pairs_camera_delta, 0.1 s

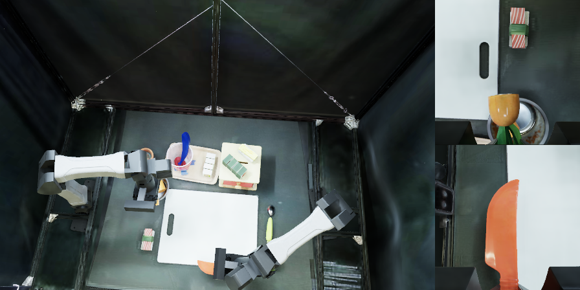R 70 428 1177, -46 30 83, 9 -92 39, 18. L -229 151 1208, 1 60 80, -100 -4 4, 24. Camera 1324, 2 -38 -93

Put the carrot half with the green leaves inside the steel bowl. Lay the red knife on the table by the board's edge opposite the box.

R: position x=+9 y=+27 z=-2 rotation rx=+0.0 ry=+0.2 rz=-1.1 grip=-12 | L: position x=-15 y=-25 z=+16 rotation rx=+5.6 ry=-0.1 rz=+2.9 grip=-13
